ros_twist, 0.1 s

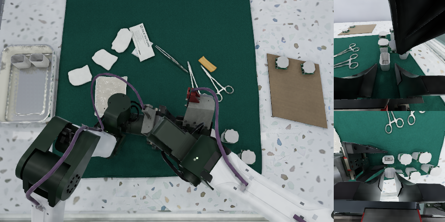R 261 -36 93, 49 -6 -87, -16 -99 -2, 34. L 292 -17 27, -18 -98 -6, -98 17 2, 53. Camera 160 8 843, 24 2 -97, 0 -100 -2

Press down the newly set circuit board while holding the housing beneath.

right_twist: {linear: {x: -0.003, y: -0.002, z: 0.000}, angular: {x: -0.02, y: 0.02, z: -0.02}}
right_gripper: {position: 0.023}
left_twist: {linear: {x: 0.000, y: 0.000, z: 0.000}, angular: {x: 0.00, y: 0.00, z: 0.00}}
left_gripper: {position: 0.054}
